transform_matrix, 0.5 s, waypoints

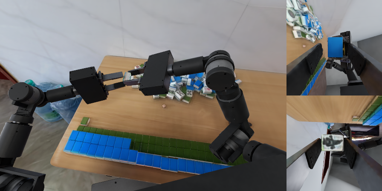R 525 -45 212, 41 78 -46, -90 42 -9, 43. L 531 -8 202, 8 -100 5, -9 4 100, 50. Base. Head -12 52. Camera 149 -17 589, 60 -13 -79, -20 -98 1
right matrix: -0.126 -0.902 0.412 0.525 -0.455 0.422 0.784 -0.045 -0.881 -0.089 -0.464 0.212; gripper: 0.043
left matrix: 0.993 -0.091 0.079 0.531 0.083 0.039 -0.996 -0.008 0.087 0.995 0.047 0.202; gripper: 0.050
base: 0.000 0.000 0.000
head: -0.210 0.906

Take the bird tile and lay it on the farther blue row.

right gripper: 0.039
left matrix: 0.993 -0.092 0.077 0.532 0.081 0.041 -0.996 -0.021 0.088 0.995 0.048 0.202; gripper: 0.045
head: -0.209 0.905
